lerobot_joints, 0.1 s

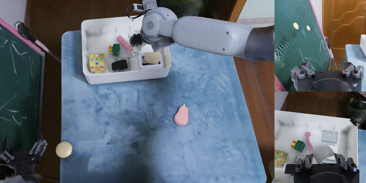R joints -149 -51 95 73 141 -26 40, 686 -269 108, 45 -7 -89, -17 -98 -1, 60. L joints 77 -74 -30 -115 -14 25 -1, 535 219 132, 94 -13 -30, -14 -99 0, 90. Camera 127 22 1016, 39 -19 -90, -44 -90 0
{"right_j1.pos": -148.8, "right_j2.pos": -51.4, "right_j3.pos": 95.1, "right_j4.pos": 72.7, "right_j5.pos": 141.4, "right_j6.pos": -26.3, "right_j7.pos": 39.7, "right_grip.pos": 66, "left_j1.pos": 76.8, "left_j2.pos": -74.1, "left_j3.pos": -29.5, "left_j4.pos": -115.1, "left_j5.pos": -14.5, "left_j6.pos": 25.4, "left_j7.pos": -1.3, "left_grip.pos": 100}

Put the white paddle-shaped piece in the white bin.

{"right_j1.pos": -150.2, "right_j2.pos": -52.5, "right_j3.pos": 94.7, "right_j4.pos": 68.7, "right_j5.pos": 140.1, "right_j6.pos": -27.2, "right_j7.pos": 37.2, "right_grip.pos": 21, "left_j1.pos": 76.8, "left_j2.pos": -74.1, "left_j3.pos": -29.5, "left_j4.pos": -115.1, "left_j5.pos": -14.5, "left_j6.pos": 25.4, "left_j7.pos": -1.3, "left_grip.pos": 100}
